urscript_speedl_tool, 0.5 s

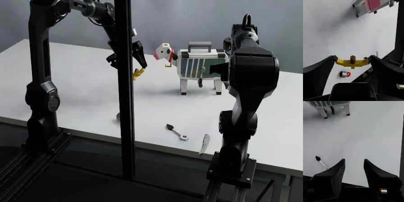R 257 557 1102, 7 88 47, 99 0 -15, 44. L -63 594 1312, 54 83 -13, 72 -54 -44, 85. Camera 740, 0 49 87, 100 0 0

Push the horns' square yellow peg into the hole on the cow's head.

speedl(in_tool([0.000, 0.000, 0.000, 0.00, 0.00, 0.00]), a=5) # right
rq_move(145) # right
speedl(in_tool([0.059, 0.106, -0.051, -0.24, 0.29, 0.59]), a=5) # left
rq_move(141) # left
